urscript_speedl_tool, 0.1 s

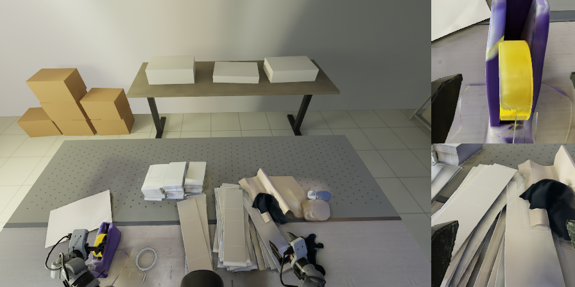R 244 824 283, -38 32 87, 92 4 39, 82. L -503 879 288, 3 73 68, 100 -2 -2, 82. Camera 1015, -1 72 70, 100 1 0

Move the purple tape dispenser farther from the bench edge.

speedl(in_tool([0.000, 0.000, 0.000, 0.00, 0.00, 0.00]), a=5) # right
rq_move(0) # right
speedl(in_tool([0.000, 0.000, 0.000, -0.01, -0.03, 0.01]), a=5) # left
rq_move(0) # left
